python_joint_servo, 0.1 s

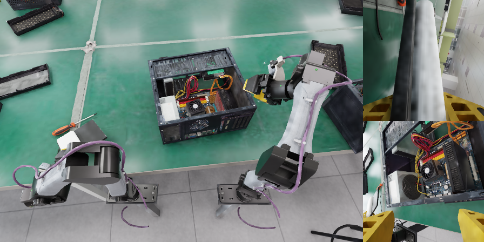R joints -25 82 95 -87 -47 -7, 287 -226 311, 48 59 -65, 2 -74 -67, 61. L joints 100 81 41 -56 74 -2, 124 446 146, 95 14 -27, 24 18 95, 31. Camera -164 1 876, 50 3 -86, 1 -100 -3
right.servo_j([-0.428, 1.434, 1.663, -1.518, -0.828, -0.125])
right.gripper.move(0.061)
left.servo_j([1.739, 1.408, 0.718, -0.976, 1.294, -0.043])
left.gripper.move(0.031)

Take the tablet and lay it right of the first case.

right.servo_j([-0.438, 1.446, 1.622, -1.526, -0.949, -0.093])
right.gripper.move(0.060)
left.servo_j([1.662, 1.303, 0.798, -0.850, 1.415, -0.261])
left.gripper.move(0.000)
